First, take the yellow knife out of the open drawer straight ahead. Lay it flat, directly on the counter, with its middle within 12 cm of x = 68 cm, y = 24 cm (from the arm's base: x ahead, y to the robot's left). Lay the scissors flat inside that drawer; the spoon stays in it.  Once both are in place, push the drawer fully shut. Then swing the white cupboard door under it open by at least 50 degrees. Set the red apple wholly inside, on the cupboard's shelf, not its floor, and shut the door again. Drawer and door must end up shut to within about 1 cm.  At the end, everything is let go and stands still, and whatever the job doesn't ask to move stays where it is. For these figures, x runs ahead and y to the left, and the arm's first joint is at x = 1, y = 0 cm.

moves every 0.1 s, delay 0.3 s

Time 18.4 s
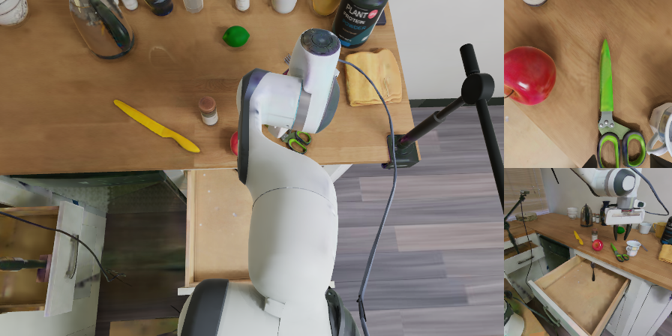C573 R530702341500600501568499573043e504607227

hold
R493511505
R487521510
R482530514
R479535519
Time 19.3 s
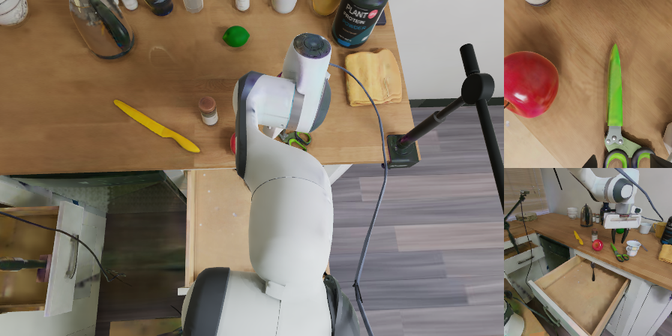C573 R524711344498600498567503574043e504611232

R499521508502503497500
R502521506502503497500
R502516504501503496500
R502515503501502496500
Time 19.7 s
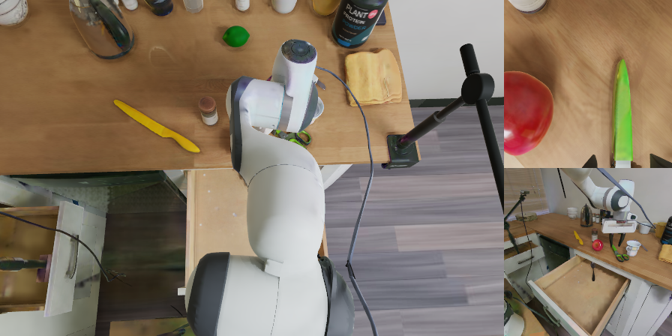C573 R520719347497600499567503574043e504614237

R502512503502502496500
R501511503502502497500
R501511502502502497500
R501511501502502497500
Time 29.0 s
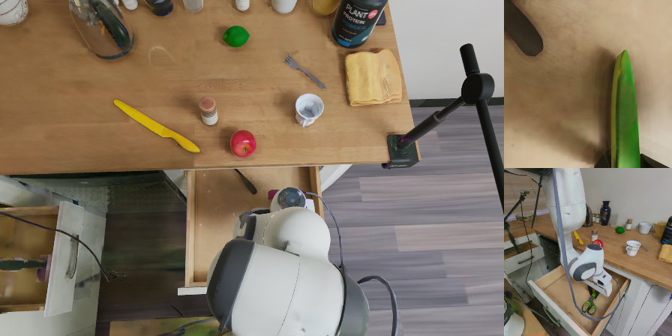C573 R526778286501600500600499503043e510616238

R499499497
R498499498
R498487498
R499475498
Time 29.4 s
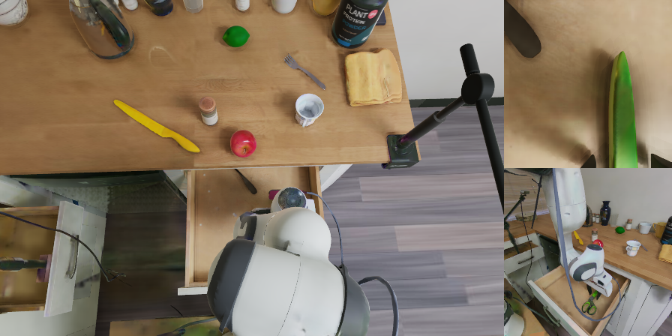C573 R526778286501600500600499502045e510616237

R502452493
R504433488
R509435477500499501500
R512444466500499503500
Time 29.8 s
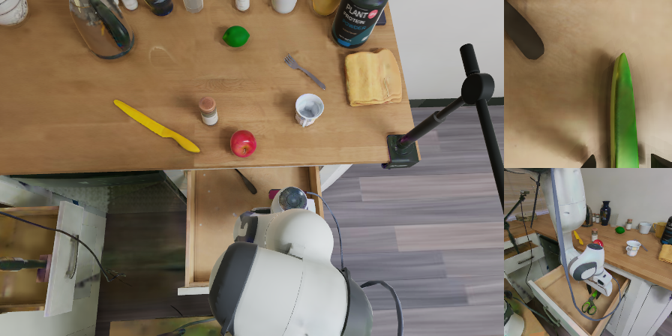C573 R525775286500600500600500502045e510613233

R514460456500499505500
R514472452500499505500
R515479452500498505500
R514481454500498506500
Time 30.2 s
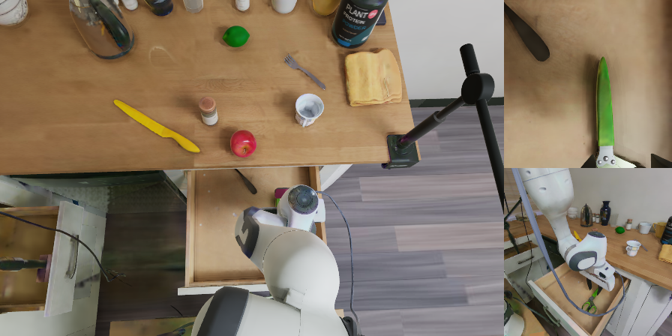C573 R529759280497600500600502502045e506604219

R513481456501498506500
R514480458501499506500
R515480458502499505500
R515480458502499506500
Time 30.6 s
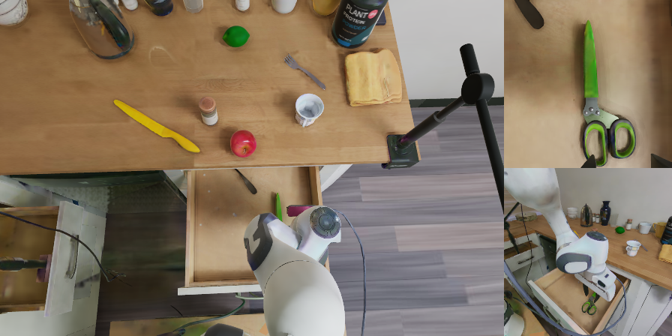C573 R535755266492600500600508502045e503600209

R515480458502499506500
R514481458502499506500
R513484458503499505500
R512486458504499504500
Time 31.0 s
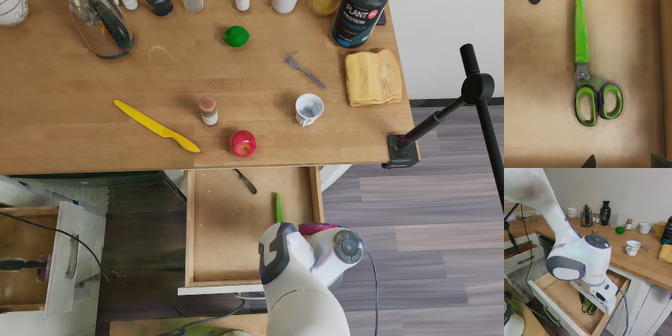C573 R540751253487599499599513502045e500597201

R510489457504499504500
R510491456504499503500
R510493455504499503500
R510494455504498503500
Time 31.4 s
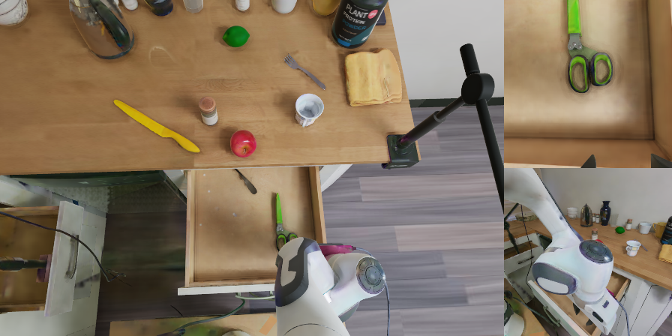C573 R545748239483598501598517501045e497596193

R507506465506499502500
R505518476507499502500
R502531491508500501500
R502542501509500500500
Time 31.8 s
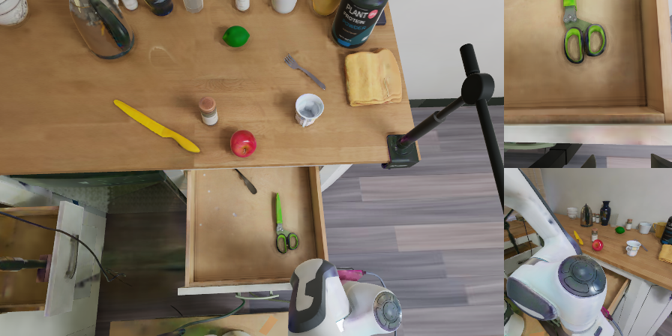C573 R548748226480598503598520501045e496596189

R502541512507500500500
R503537517505499499500
R506527528505499499500
R507519538507500498500
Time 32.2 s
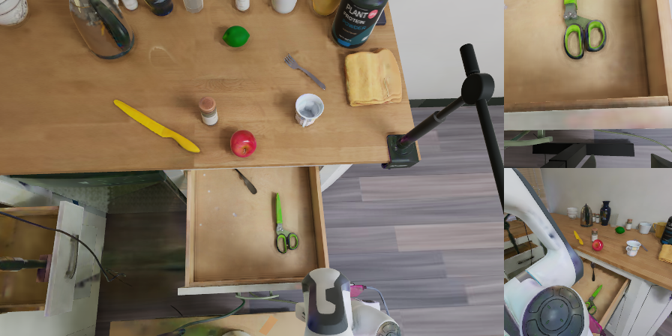C573 R546756225478596515598522501045e502597192

R507512546508500498500
R505508552508500498500
R504504557508500498500
R502503560509500498500
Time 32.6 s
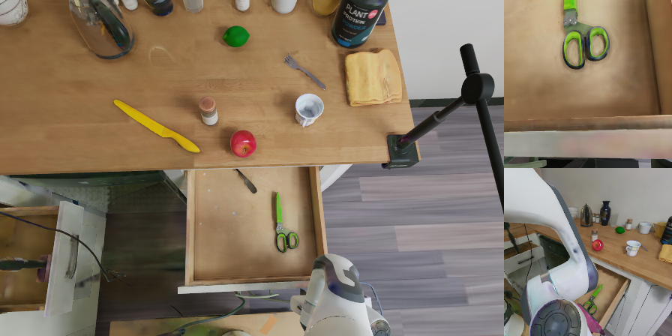C573 R545762232478595521598522502045e509599203

R501503560510501499500
R500503560510501499500
R499503560510501499500
R498503560510501500500
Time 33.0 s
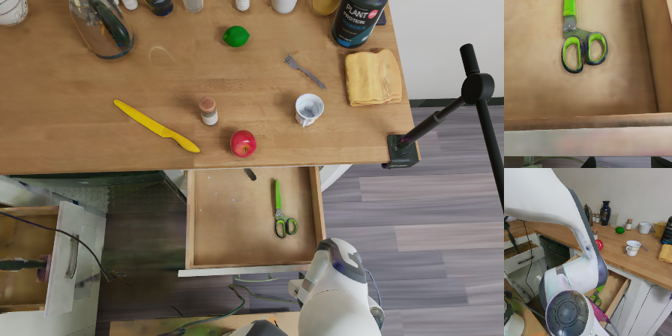C573 R545762245481594528598520502045e510601209

R497503561510501500500
R496503562510501500500
R496503562511500500500
R495503563511500500500
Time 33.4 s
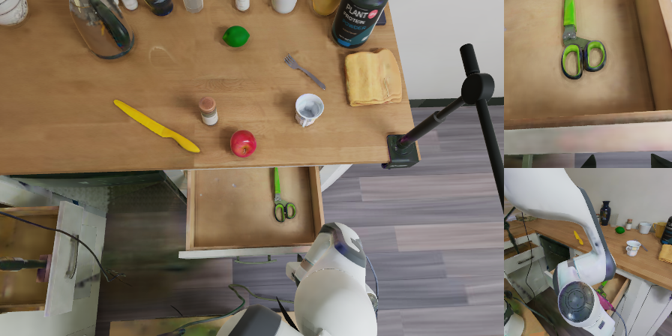C573 R544763259482592536598518502045e511603214

R495504563511501500500
R495504562510501499500
R494504562510501499500
R494504562510500499500
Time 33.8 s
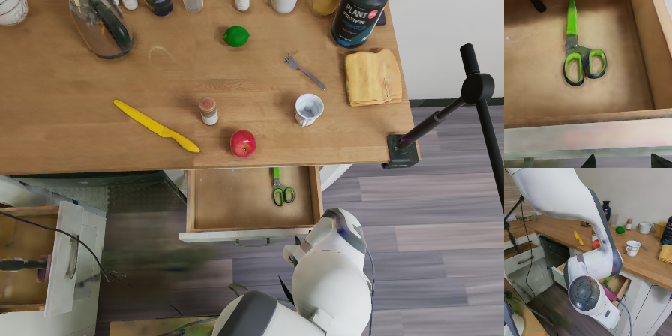C573 R543762273483588544598518502045e512605219

R493504563511500499500
R494504563511500499500
R494505563511501499500
R494505562510501499500
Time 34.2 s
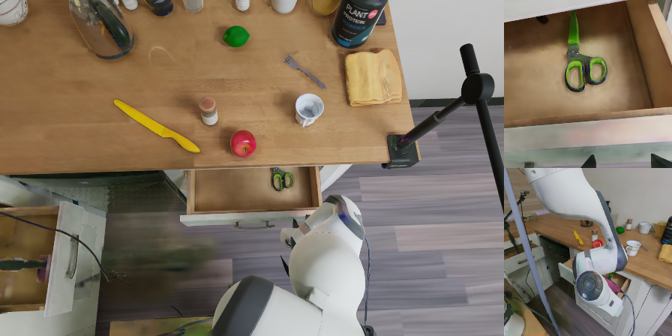C573 R542762287485584551599516502045e512608224

R493505562510501499500
R493505562510501499500
R494505548508500499500
R495505545507500499500
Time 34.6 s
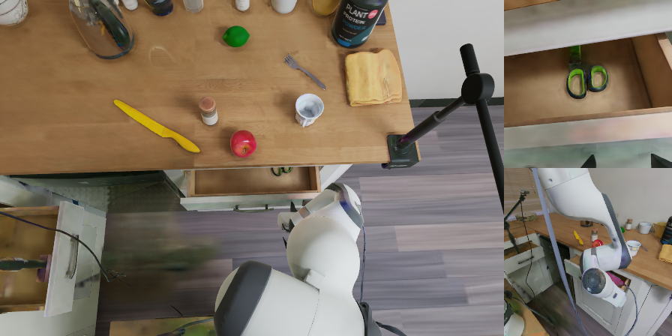C573 R541762301486580559599516502045e513611229

R496505541507500499500
R496505539507500499500
R497505533505500499500
R496504531505500499500
